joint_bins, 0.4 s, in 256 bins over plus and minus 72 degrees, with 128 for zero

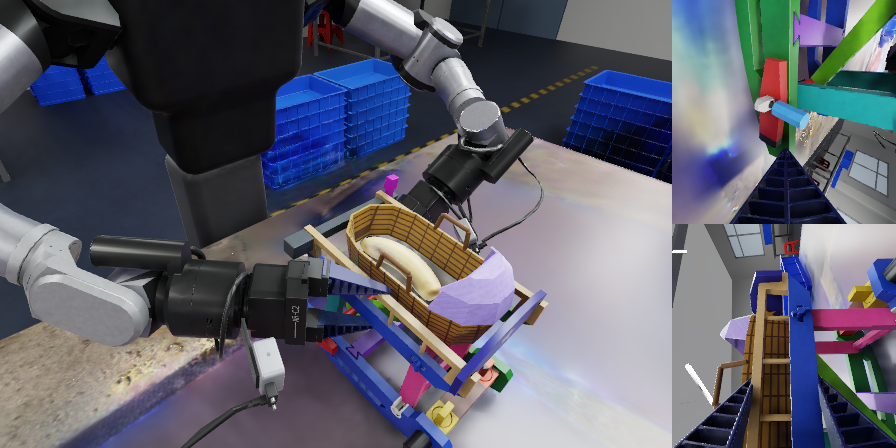R joints -45 -61 64 -92 -47 -23 21, 505 -76 183, 69 72 -9, -12 0 -99, 60. L joints -43 55 -46 -80 122 61 79, 361 79 81, -3 -82 -57, 11 -57 81, 0. Camera 720 -321 550, -61 51 -60, 64 77 0

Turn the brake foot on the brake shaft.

128 128 128 128 128 128 128 48 129 121 126 140 127 129 137 0
